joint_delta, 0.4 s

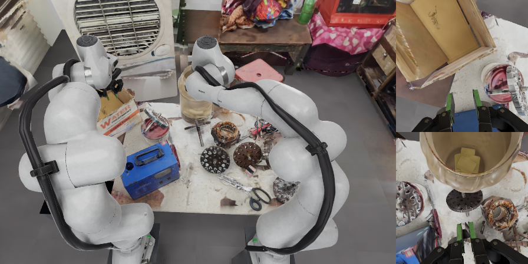R joints 2 13 32 -98 -12 121 24, 582 39 345, 20 6 -98, 26 -97 -1, 12. L joints 12 -3 2 -118 2 124 -11, 563 441 335, 16 7 -98, 42 -91 0, 34. Camera -173 37 1170, 55 0 -83, 3 -100 2

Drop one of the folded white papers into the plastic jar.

R533610479681450428490488 L500500500500500500500501
